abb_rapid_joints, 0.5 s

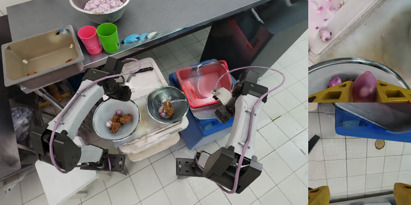R joints -22 73 70 -77 4 -58, 211 -330 182, 15 -13 -98, 56 -80 19, 60. L joints -15 78 70 -63 6 -5, 278 135 171, 28 -19 -94, -22 -97 13, 19. Camera -100 -28 840, 46 3 -88, 6 -100 0
T_ROB_R: MoveAbsJ [-22.3,72.7,70.5,-76.9,3.8,-58.1], vmax, fine, tool0;
T_ROB_R: g_MoveTo 60.3;
T_ROB_L: MoveAbsJ [-15.3,78.4,70.2,-63.1,6.1,-4.7], vmax, fine, tool0;
T_ROB_L: g_MoveTo 18.9;

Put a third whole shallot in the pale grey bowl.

T_ROB_R: g_MoveTo 59.8;
T_ROB_L: MoveAbsJ [-13.7,69.3,45.3,-45.7,0.1,-22.4], vmax, fine, tool0;
T_ROB_L: g_MoveTo 0.0;
